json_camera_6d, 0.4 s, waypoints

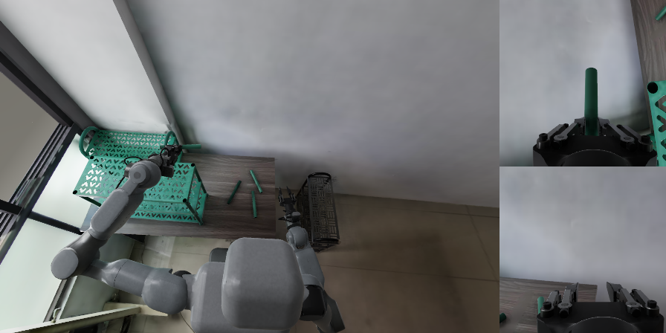R 198 127 1272, -13 -71 69, 99 -10 8, 43. L -313 -87 987, 17 -41 90, -18 88 44, 18. Camera 1383, 2 -48 -88
{"right": {"position": [0.198, 0.127, 1.272], "rotation": [-0.014, -0.695, -0.719, 0.992, -0.101, 0.078], "gripper": 0.043}, "left": {"position": [-0.313, -0.087, 0.987], "rotation": [0.968, 0.240, -0.075, -0.184, 0.879, 0.440], "gripper": 0.018}}

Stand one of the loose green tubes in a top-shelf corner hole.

{"right": {"position": [0.181, 0.140, 1.275], "rotation": [0.112, -0.752, -0.650, 0.970, -0.058, 0.235], "gripper": 0.042}, "left": {"position": [-0.471, -0.115, 0.958], "rotation": [0.910, 0.296, 0.289, -0.372, 0.892, 0.258], "gripper": 0.000}}
